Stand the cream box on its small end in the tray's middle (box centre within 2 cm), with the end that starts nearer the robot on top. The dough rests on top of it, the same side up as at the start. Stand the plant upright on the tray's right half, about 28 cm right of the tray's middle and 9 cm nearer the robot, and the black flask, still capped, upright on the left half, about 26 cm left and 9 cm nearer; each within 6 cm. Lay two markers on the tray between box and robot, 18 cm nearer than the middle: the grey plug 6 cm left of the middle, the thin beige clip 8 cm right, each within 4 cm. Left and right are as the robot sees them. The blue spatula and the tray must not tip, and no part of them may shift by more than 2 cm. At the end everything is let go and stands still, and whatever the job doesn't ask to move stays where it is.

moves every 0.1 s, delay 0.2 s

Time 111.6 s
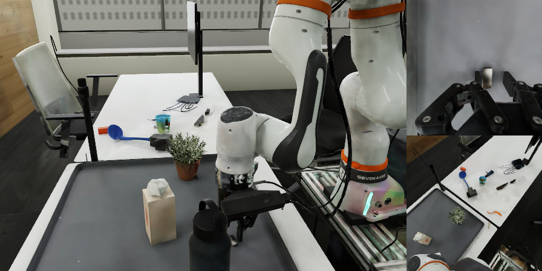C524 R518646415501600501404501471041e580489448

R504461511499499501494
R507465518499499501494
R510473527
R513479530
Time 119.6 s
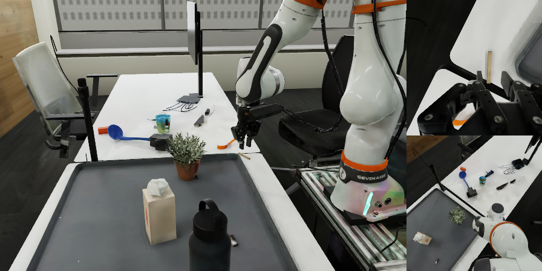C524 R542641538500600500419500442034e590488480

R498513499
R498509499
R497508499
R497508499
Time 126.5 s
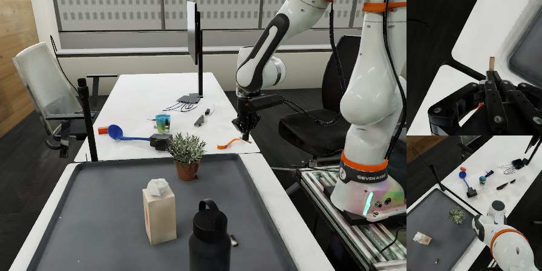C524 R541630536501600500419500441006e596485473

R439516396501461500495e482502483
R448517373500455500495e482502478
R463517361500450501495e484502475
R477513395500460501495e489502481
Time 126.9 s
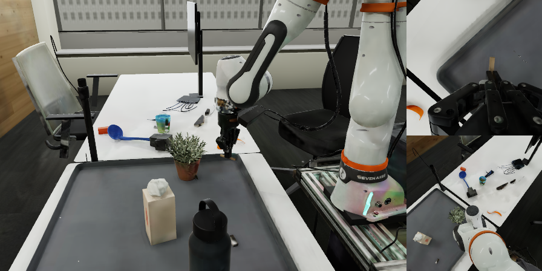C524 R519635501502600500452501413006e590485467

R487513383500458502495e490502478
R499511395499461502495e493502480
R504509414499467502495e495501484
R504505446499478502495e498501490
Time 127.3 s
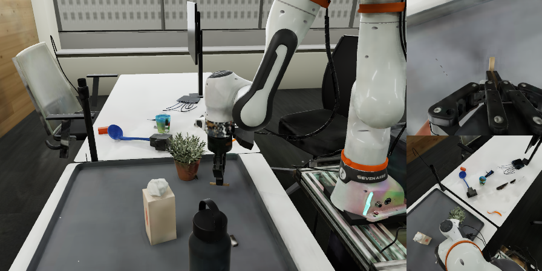C524 R513639467502600501488501401006e587486461

R502502479500488502495
R499500500500494502495
R498500506500497501495
R498500505
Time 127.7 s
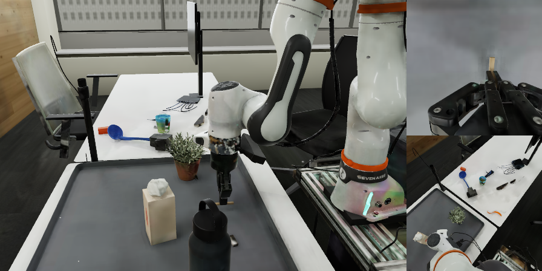C524 R515641449501600500509500400006e586486457

R498500504
R498500503
hold
hold
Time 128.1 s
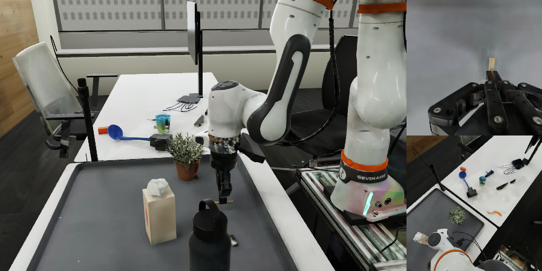C524 R514641450501600500511500401006e586486457

R500500498
hold
hold
hold
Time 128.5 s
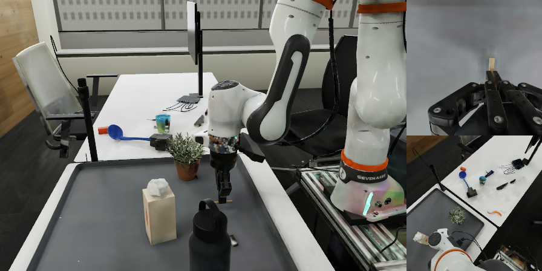C524 R514641450500600500512500401006e586486457

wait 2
R500506500
R500512500
R500518500
R500522500
R500517501
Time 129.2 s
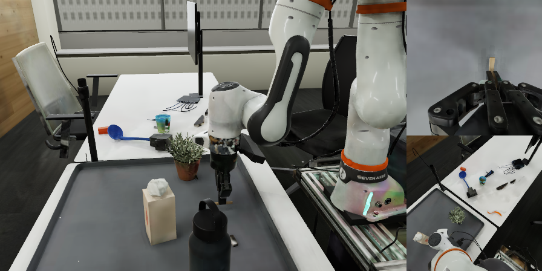C524 R514642450500600500513500401006e584487458

R499511501
R497505501500502500528
R496501501500502500528
R495499501501502500526
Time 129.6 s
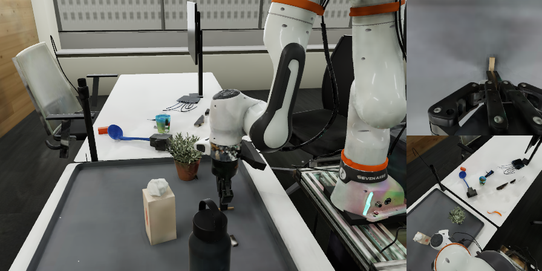C524 R515647450500600499513499401008e580489459

R496499500501501500517
R497500499501501500508
hold
hold
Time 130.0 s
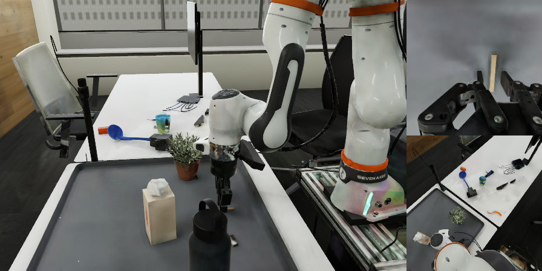C524 R514646450499600500512500401034e580489459

hold
hold
hold
hold
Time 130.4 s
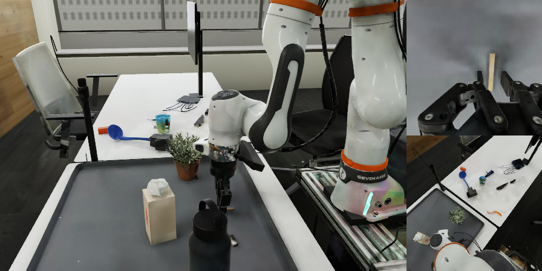C524 R514647450500600500512500401033e580489459

hold
R501485501
R501470501
R501459501500500500540
R502452501500499501540
R504450502500498501540
R506451503500498501540
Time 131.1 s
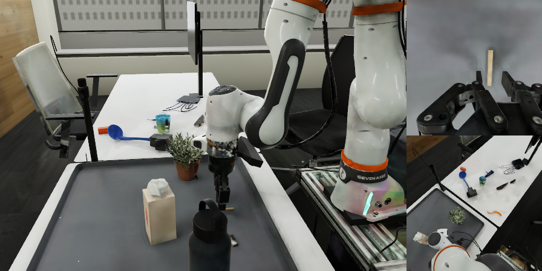C524 R513640449501600500510500401045e585487457

R508451503500498501535
R508451502500499501526
R508463500499499501517
R508476498499498501509
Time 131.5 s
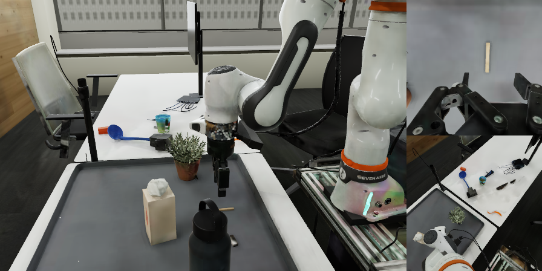C524 R512628450500600501511501401080e596483454

R508488497
R508495498
R508499498
R508499498
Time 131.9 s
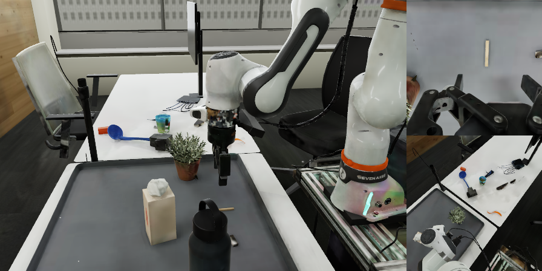C524 R512622450500600501511501401089e603482452

R507498499
R505497500
R503497501
R501498502
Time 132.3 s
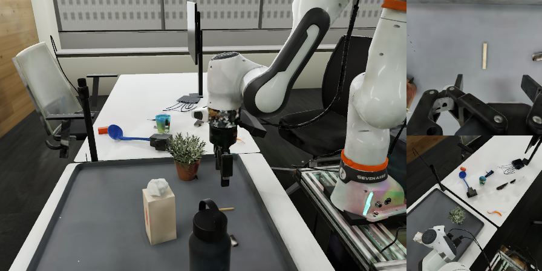C524 R514622450500600500512500401089e604482452

R500499502
hold
hold
hold
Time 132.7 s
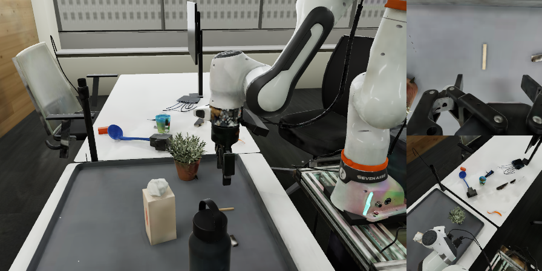C524 R514621450499600500512500401089e606482451

hold
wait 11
R498500500
hold
hold
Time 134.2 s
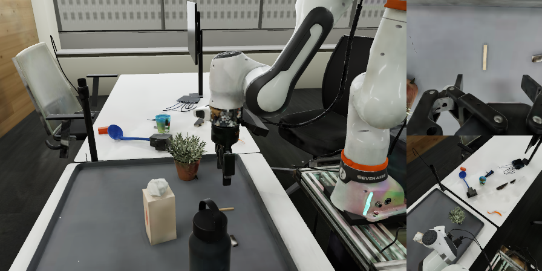C524 R514622450500600500512500401089e605482451

hold
hold
hold
hold
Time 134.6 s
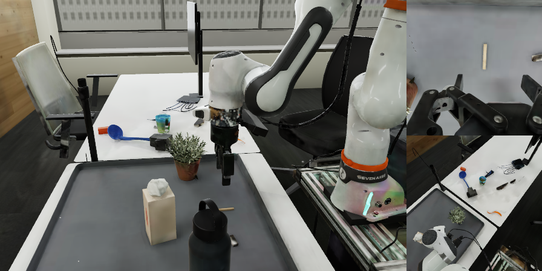C524 R514622450500600500512500401089e605482451

hold
hold
hold
hold
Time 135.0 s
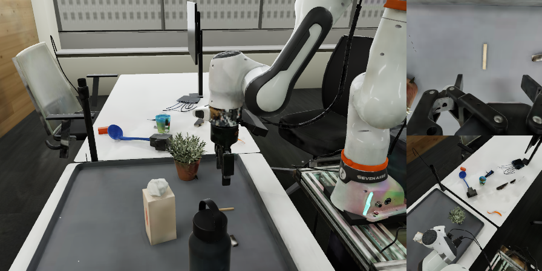C524 R514622450500600500512500401089e605482451

hold
hold
hold
hold
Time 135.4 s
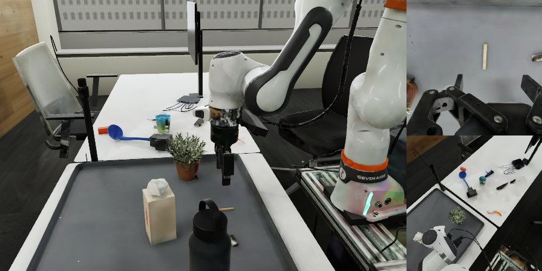C524 R514622450500600500512500401089e605482451

hold
hold
hold
hold
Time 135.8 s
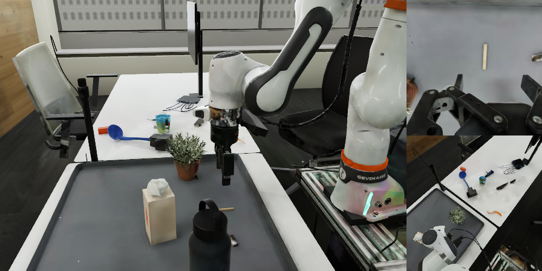C524 R514622450500600500512500401089e605482451

done
